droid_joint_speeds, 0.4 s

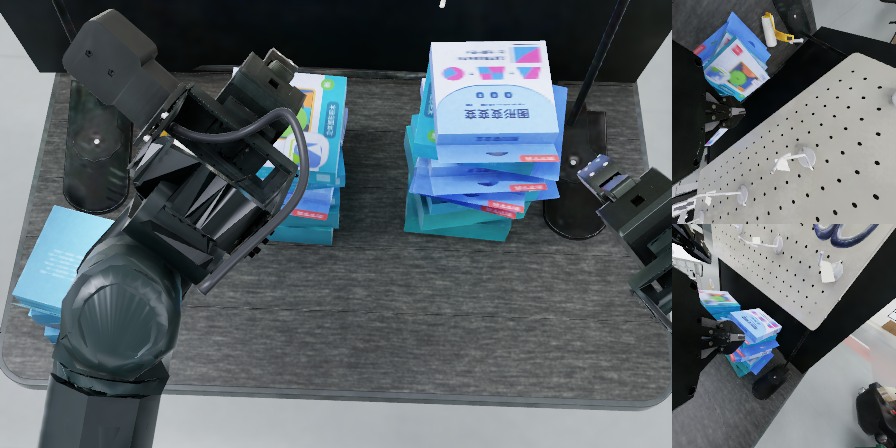R joints -2 -1 -13 -120 -88 51 -57, 511 -192 272, 80 22 -56, -32 -63 -71, 0. L joints -15 1 -11 -107 77 27 58, 591 87 310, 84 -18 -50, 31 -61 73, 0. Camera 163 29 907, 42 1 -91, 2 -100 0

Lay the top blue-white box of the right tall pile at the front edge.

[-0.39, -0.05, 0.01, 0.40, -0.60, -0.38, -0.73, 1.00, -0.21, 0.00, -0.45, 0.17, 0.46, -0.87, 0.57, 1.00]
